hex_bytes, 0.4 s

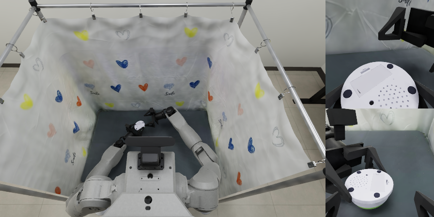R -113 1259 650, -93 34 -16, -13 11 98, 89. L -164 1303 620, 60 10 79, 77 -34 -54, 85. Camera 1385, 1 86 52, 100 -2 0

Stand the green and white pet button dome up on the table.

8987CA8B68849B66F601589679A6F281C97749D809
